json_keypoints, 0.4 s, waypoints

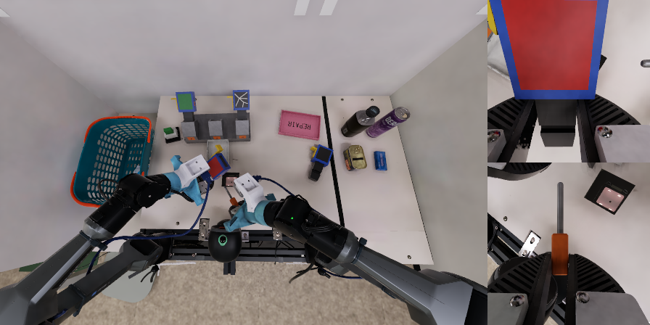R 126 -4 142, 9 50 -86, 50 -77 -39, 16. L 232 109 119, 32 -38 -87, -84 -54 -7, 36. Camera 111 -27 698, 28 1 -96, 1 -100 -1
{"right": {"points": [115.1, -63.6, 245.8, 117.1, 10.1, 149.5, 135.0, -17.4, 135.4]}, "left": {"points": [193.6, 154.5, 222.9, 208.6, 93.8, 116.7, 255.4, 124.2, 120.7]}}

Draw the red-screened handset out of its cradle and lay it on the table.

{"right": {"points": [127.5, -55.3, 247.5, 133.4, 12.1, 147.9, 143.5, -3.3, 140.1]}, "left": {"points": [191.7, 153.8, 220.4, 219.5, 102.2, 115.2, 236.2, 113.2, 116.1]}}
